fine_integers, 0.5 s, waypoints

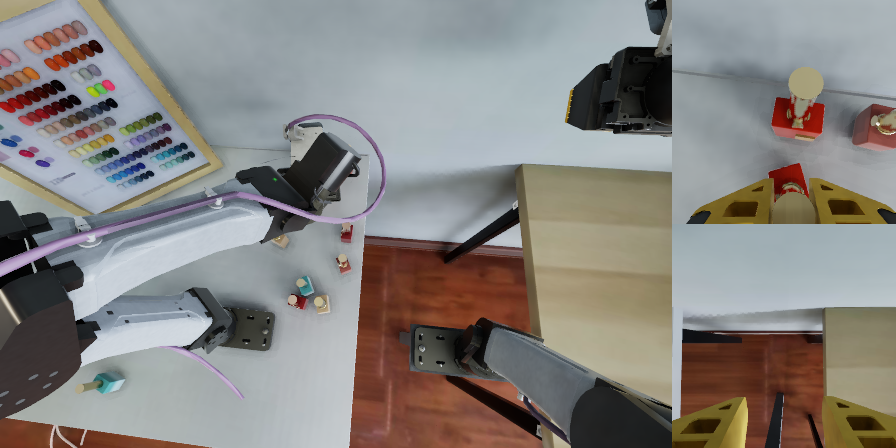R 281 -274 311, 48 1 -88, 1 -100 -1, 34. L 300 81 81, 67 10 -74, 15 -99 0, 13. Camera 29 -21 606, 31 9 -95, 10 -99 -6
28138,-27429,31096,-30326,-188,-7766,3367,30011,8109,8064,-28768,-2137,-11127,1326

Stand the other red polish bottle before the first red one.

28146,-27424,31118,-30323,-190,-7775,3434,30175,8293,7865,-28308,-2446,-11466,0
